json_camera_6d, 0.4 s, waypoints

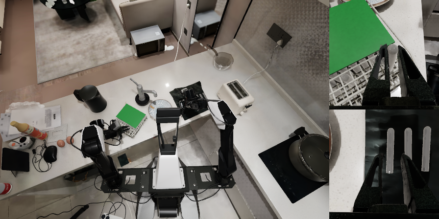R 141 -50 1123, -21 -10 97, 93 -33 17, 20. L -232 119 976, 80 -20 57, 48 78 -39, 10. Camera 1042, 0 -46 -89
{"right": {"position": [0.141, -0.050, 1.123], "rotation": [-0.305, -0.938, -0.166, 0.928, -0.332, 0.168], "gripper": 0.020}, "left": {"position": [-0.232, 0.119, 0.976], "rotation": [0.366, -0.590, -0.720, 0.484, 0.781, -0.394], "gripper": 0.010}}

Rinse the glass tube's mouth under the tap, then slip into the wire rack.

{"right": {"position": [0.141, -0.050, 1.123], "rotation": [-0.305, -0.938, -0.166, 0.928, -0.332, 0.168], "gripper": 0.022}, "left": {"position": [-0.231, 0.122, 0.980], "rotation": [0.364, -0.598, -0.714, 0.482, 0.777, -0.405], "gripper": 0.000}}
